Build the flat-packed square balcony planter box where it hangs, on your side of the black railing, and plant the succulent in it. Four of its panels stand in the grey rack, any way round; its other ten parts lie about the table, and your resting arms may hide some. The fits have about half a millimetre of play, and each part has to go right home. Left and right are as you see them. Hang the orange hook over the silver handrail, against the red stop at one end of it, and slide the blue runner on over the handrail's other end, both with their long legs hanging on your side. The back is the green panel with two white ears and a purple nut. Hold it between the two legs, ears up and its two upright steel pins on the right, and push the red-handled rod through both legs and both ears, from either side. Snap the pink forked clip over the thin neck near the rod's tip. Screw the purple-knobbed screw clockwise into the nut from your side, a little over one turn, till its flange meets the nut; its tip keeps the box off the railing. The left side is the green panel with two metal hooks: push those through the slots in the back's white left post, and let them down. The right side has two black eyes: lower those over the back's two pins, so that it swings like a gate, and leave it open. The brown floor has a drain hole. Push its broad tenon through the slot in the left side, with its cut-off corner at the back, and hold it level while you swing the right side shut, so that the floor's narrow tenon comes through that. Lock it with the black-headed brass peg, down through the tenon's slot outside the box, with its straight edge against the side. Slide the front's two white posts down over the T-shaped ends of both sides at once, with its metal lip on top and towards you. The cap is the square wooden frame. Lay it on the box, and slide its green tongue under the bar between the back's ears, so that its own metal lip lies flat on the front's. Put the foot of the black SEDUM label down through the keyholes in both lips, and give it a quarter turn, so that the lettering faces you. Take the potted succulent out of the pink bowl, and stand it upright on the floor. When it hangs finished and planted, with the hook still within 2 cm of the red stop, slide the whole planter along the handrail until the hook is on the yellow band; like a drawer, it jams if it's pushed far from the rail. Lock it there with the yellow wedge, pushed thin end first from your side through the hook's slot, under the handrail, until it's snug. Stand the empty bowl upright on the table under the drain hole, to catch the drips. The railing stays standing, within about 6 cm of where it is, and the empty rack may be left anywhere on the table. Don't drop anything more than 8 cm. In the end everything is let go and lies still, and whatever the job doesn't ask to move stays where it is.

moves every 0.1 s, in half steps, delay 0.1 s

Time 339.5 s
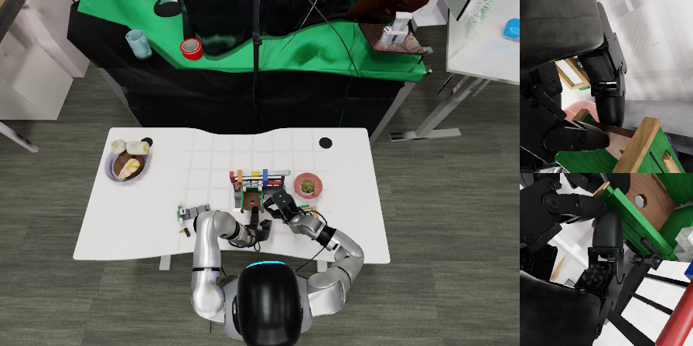C564 R498735325408538498511531594000e562707285 L492743327516497599497400497005e466677299

R497502497
hold
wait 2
L498500499500500500515
L498500499500500500515
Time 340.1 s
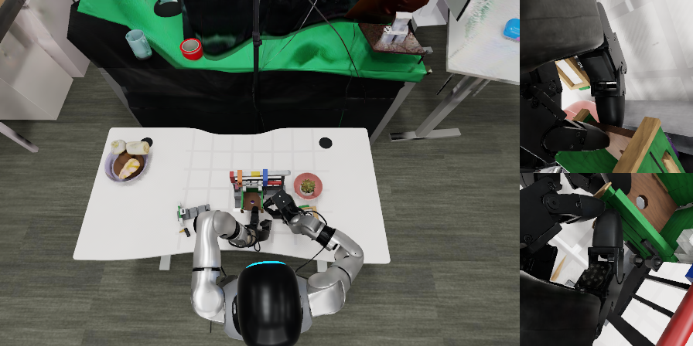C564 R498736325408539498511531595000e562707285 L492743327516496599497400497005e466677299

L500500500500500500512
L503502497498502499508
L505502497498502499506
L504502495498502499506
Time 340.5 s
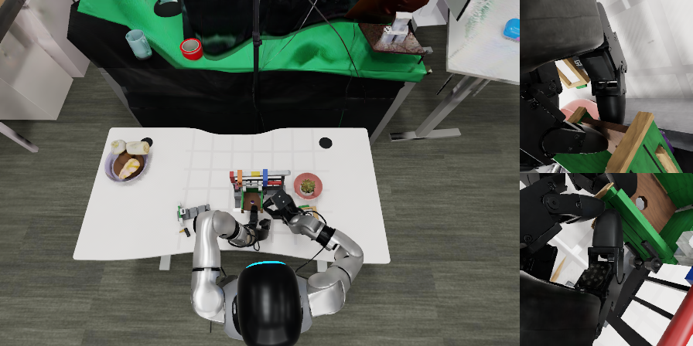C564 R497736325408538498510531594000e562707285 L492743327515496599498400496009e466677299

L503502497499502502505
L503502497500500500505
L501502498500500500505
L500500500500500500505
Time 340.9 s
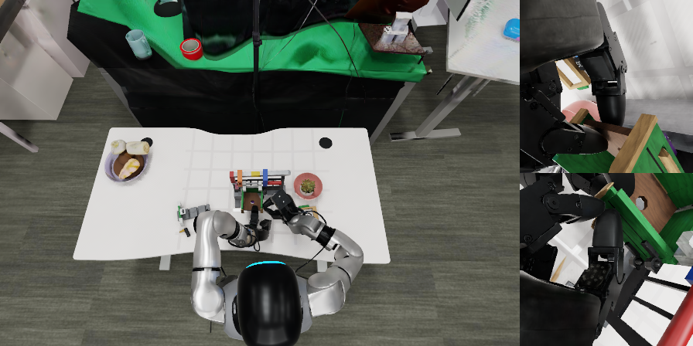C564 R497736325408538497510531594000e562707285 L492743327516496599498400496010e466677299

L498500499500500500505
L500500500500500500505
L500500500500500500505
L500500500500500500505
hold
L499500489
L495502481
L495502462496500499500
L493502452494498498500
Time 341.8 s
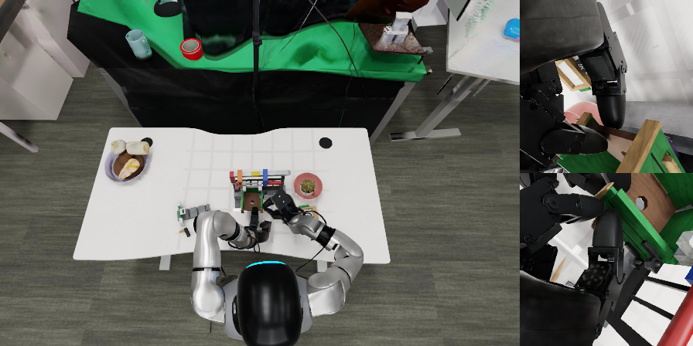C564 R497736325408538497510531594000e562707285 L492743325516496599498400496010e466677299

L498500449484496492505
L503494453476494488505
L514488455467494480506
L525484451462496476505
